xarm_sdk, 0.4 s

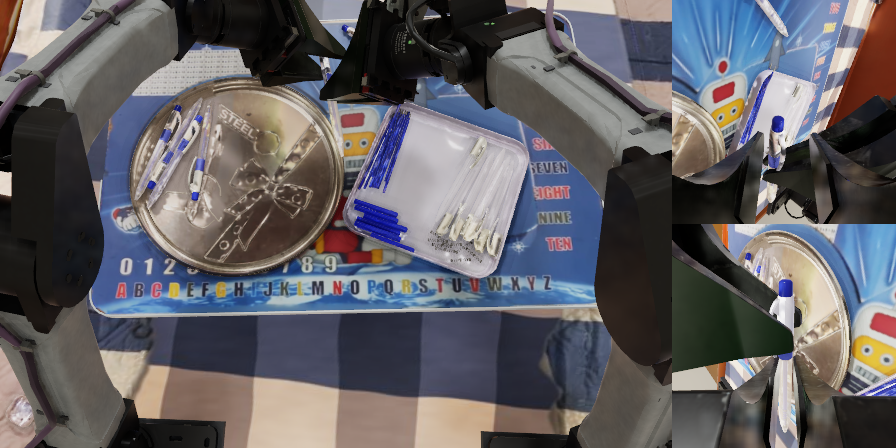R 410 33 111, 27 75 -60, 18 -65 -74, 11. L 447 44 118, 31 -72 -62, 18 -60 78, 37. Camera 53 8 733, 30 3 -95, 4 -100 -2
right.set_servo_cartesian([410.5, 32.8, 111.4, -129.4, -17.9, -5.5])
right.set_gripper_position(107)
left.set_servo_cartesian([447.4, 44.3, 117.9, 128.8, -3.6, 20.7])
left.set_gripper_position(365)

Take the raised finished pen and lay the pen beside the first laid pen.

right.set_servo_cartesian([447.6, -5.9, 107.8, -141.4, -25.1, 9.4])
right.set_gripper_position(58)
left.set_servo_cartesian([421.6, 99.4, 126.0, 137.8, -14.7, 19.8])
left.set_gripper_position(358)
